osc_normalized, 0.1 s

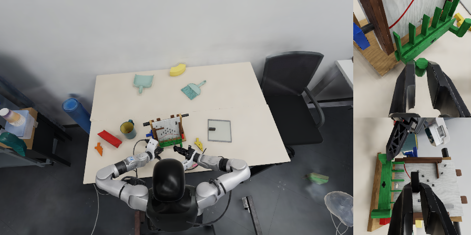R 260 -25 125, 50 85 -18, 26 6 96, 9. L 292 67 66, 57 -55 -61, -55 -81 21, 14. Camera -85 -32 1110, 48 0 -88, -3 -100 -2

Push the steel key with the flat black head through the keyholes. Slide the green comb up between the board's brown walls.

[0.000, 0.000, 0.000, 0.000, 0.000, 0.000, 1.00, -0.001, 0.009, 0.001, 0.000, 0.000, 0.000, 1.00]
